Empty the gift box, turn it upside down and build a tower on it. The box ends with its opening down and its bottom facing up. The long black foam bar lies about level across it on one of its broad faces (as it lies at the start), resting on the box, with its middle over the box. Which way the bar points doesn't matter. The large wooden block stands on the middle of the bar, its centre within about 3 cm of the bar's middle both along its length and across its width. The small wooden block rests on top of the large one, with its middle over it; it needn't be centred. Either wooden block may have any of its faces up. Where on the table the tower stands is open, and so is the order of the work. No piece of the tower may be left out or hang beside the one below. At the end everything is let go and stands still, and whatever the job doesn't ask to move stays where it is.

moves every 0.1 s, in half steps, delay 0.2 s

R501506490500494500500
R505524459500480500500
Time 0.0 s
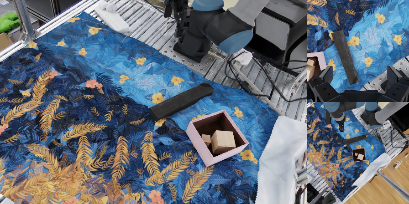C553 R526615404502600502469499595085

R517552415500458500500
R539582374500436500500
R571610346500418500500
R608632336498408499500
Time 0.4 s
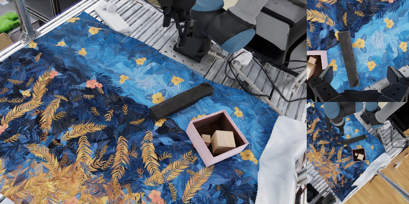C553 R528620394501600501454499589085

R646650342500404500500
R675656364500406500500
R688654395500412500500
R679638430501422498500
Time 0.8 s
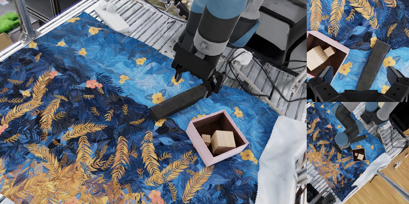C553 R548643365500600500414500551085

R650612460503438499500
R600574484503460499500
R547536498502482501500
R513514506
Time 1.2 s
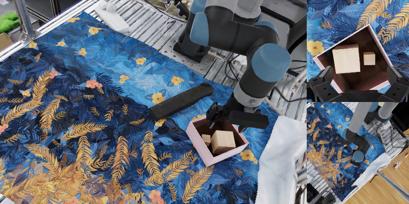C553 R577665351500600500400500507085

R502506507
R503506505
R503504505
R503504505
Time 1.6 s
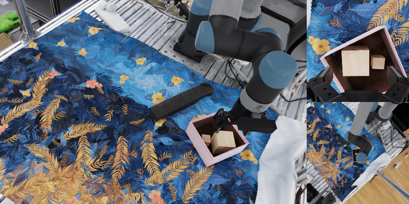C553 R581668351500600500400500502085

R503504505
R503504505
R503504505
R501504504
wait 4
R502512501500500500484
R504524501500500500484
R506532500500498500484
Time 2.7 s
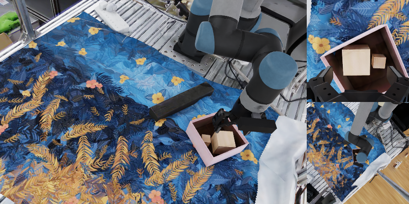C553 R581668352500600500400500502085

R506534500
R506534500
R504526501
R502524501
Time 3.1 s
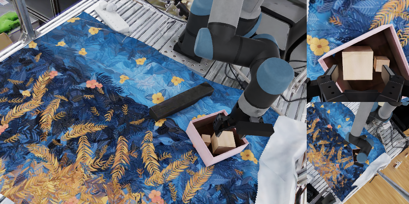C553 R582674352500600500400500501069

R502526501
R502534501
R502534501
R500534500
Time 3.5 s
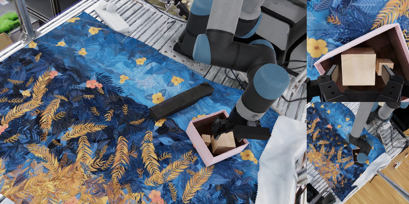C553 R582679352500600500400500501069

R500534500
R500524500
R500510500
hold
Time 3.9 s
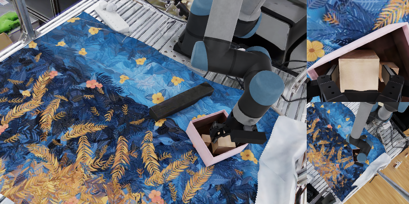C553 R582685352500600500400500501069

R500496500500500500460
R500494500500500500460
R500494500500500500460
R501494498498500499460
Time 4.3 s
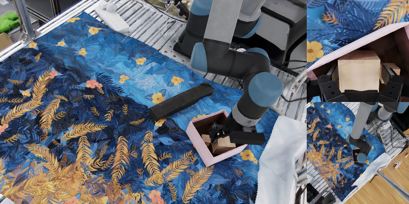C553 R582685352500600500400500501062

R499494497498500499460
R499494497498500499460
R499484497
R499472497
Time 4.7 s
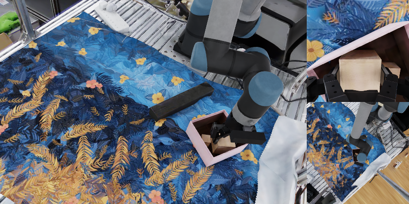C553 R582685352500600500400500501057

R499462497
R499460496
R499460496
R500462494
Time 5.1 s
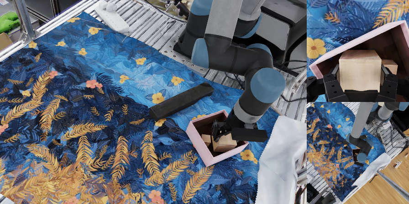C553 R582681352500600501400500501057

R499462496
R500462494
R499460496
R500460494
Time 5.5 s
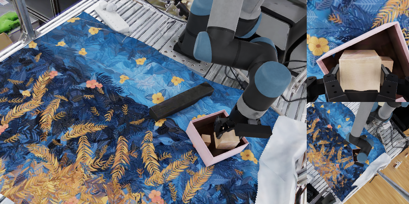C553 R582676352500600501400500501057

R499458496
R499462496
R499462496
R498462493
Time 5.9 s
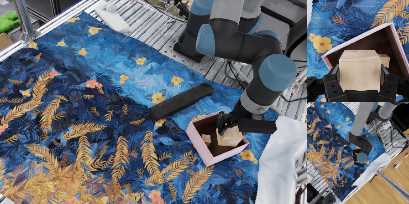C553 R583670352500600501400500501057

R498460493
R499460496
R499460496
R499462496
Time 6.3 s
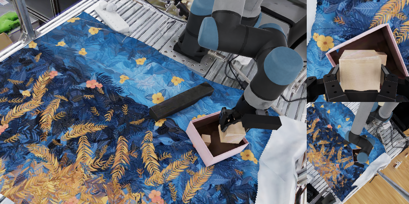C553 R582664352500600501400500501057

R499474496
R499484496
R499492496
R499492496
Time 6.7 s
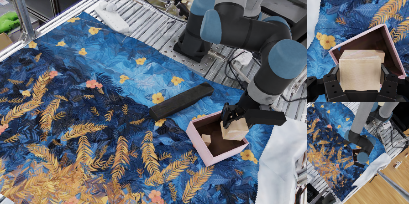C553 R582660352500600501400500501057

R499494496
R499494496
R499492496
R499494496
R499494496
R499494496
R499494497
R499494497
R499496497
R499496497
R499496497
R499496497
R499496497
R499496497
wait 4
R500500494500496500490
R501502477500486500490
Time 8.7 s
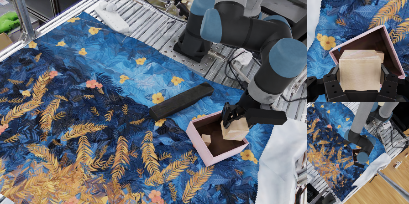C553 R582659352500600500400500501057

R501506452500472500490
R503512427502458501490
R504520409502448501490
R508526399502442501490
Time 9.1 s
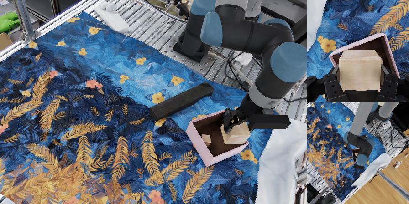C553 R582659346500600500400500490057

R509532396500440500490
R512538399500440500490
R511542407500444500490
R513540420502450501490
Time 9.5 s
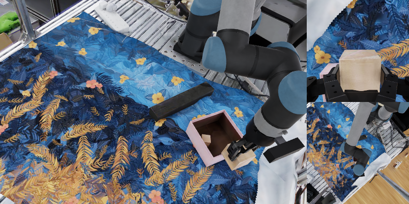C553 R583663328500600500410500456057

R512534439502460501490
R511524461502474501490
R505514485500488500490
R503508497
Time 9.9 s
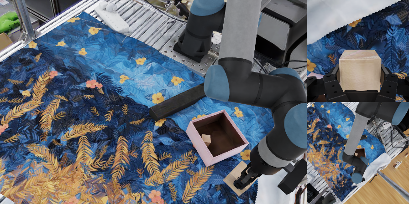C553 R584668314500600500426500432057

R504506501
R502506501
R502506501
R502504501
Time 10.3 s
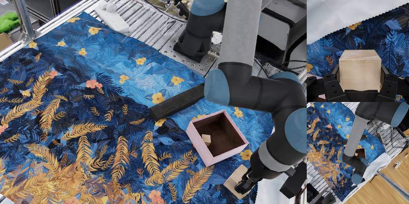C553 R585669313500600500429500430057

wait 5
R500514500
R499524502
R499534502
R499534502
R499530502
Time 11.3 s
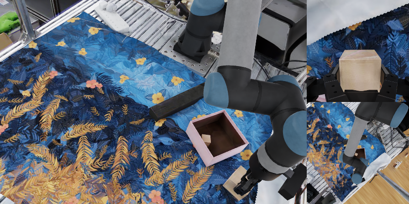C553 R585672313500600500429500430057

R499528502
R499530504
R499534504
R499534504
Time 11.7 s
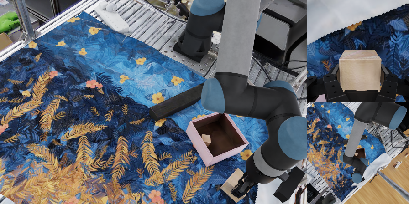C553 R585677313500600500429500430057

R499530502
R499520502
R499514504
R499514504
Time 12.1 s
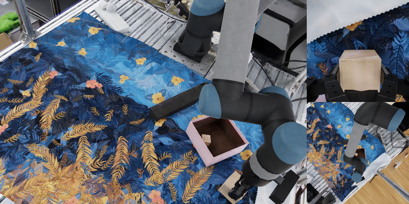C553 R585682313500600500429500430057

R499514504
R499510502
R499504504502500501521
R499504502502500501521
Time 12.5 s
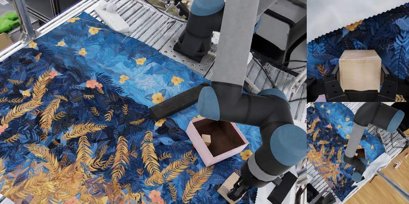C553 R585684313500600500429500430057

R499502502500500500521
R500502500500500500516
R499488502
R499474502
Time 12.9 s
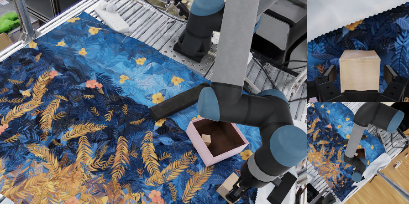C553 R585685313500600500429500430076

R499464502
R498464499
R499462497
R499470497
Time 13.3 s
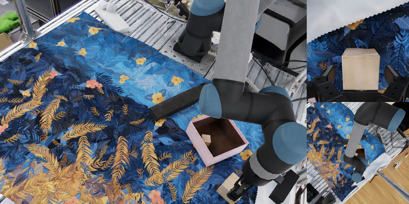C553 R585681313500600501429500430077

R499480497
R500490500
R500492500
R500494500
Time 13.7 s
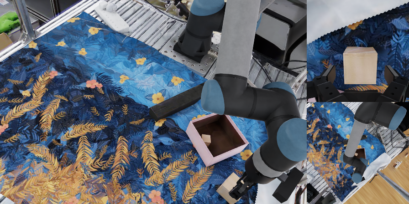C553 R585678313500600501429500430077

R498494499
R498494499
R500496500
R500496500
R498496499
R498496499
R498496499
R500496500
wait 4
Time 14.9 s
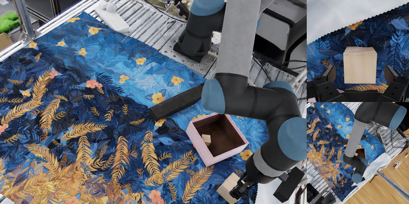C553 R585677313500600500429500430077

R496498507500498500500
R488494523501488504500
R478490549501476511500
R469486574503462516500
R463484595504452520500
R458482608508446521500
R454484615509444524500
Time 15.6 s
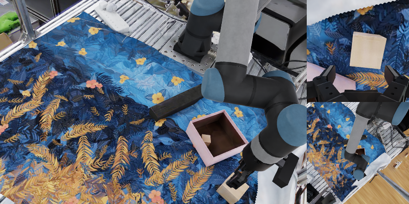C553 R581675323493600501442496419077

R456484616512446523500
R460488611512450523500
R465490600513456519500
R472494579511466516500
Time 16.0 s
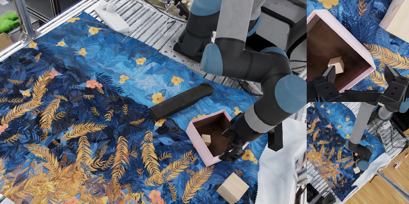C553 R573671343478598501473495404077

R481496551508478509500
R493500523503490503500
R498502508
R501504503
